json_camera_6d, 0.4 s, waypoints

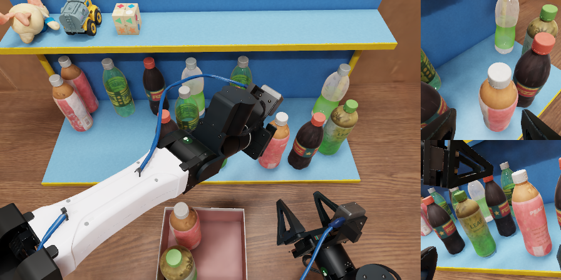R 178 123 561, -33 -78 54, 90 -8 43, 93. L 112 -36 613, 59 -25 77, 73 57 -37, 51. Camera 741, -1 -56 -83
{"right": {"position": [0.178, 0.123, 0.561], "rotation": [0.294, -0.624, -0.724, 0.897, -0.081, 0.434], "gripper": 0.093}, "left": {"position": [0.112, -0.036, 0.613], "rotation": [0.341, -0.785, -0.518, 0.735, 0.566, -0.374], "gripper": 0.051}}

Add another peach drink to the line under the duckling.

{"right": {"position": [0.178, 0.123, 0.561], "rotation": [0.294, -0.624, -0.724, 0.897, -0.081, 0.434], "gripper": 0.093}, "left": {"position": [0.122, -0.033, 0.616], "rotation": [0.343, -0.786, -0.514, 0.722, 0.570, -0.391], "gripper": 0.051}}
